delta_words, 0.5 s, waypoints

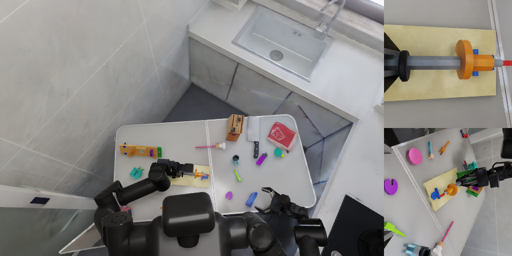R 332 1172 64, -78 51 37, 47 8 88, 92. L -83 1302 212, 24 97 -3, -9 0 -100, 18. Camera 1373, 0 93 35, 100 0 0

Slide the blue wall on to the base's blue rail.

R right 29 down 156 near 14 tipaway 4 cw 5 tipright 2 open 1 L left 3 tipaway 0 close 15
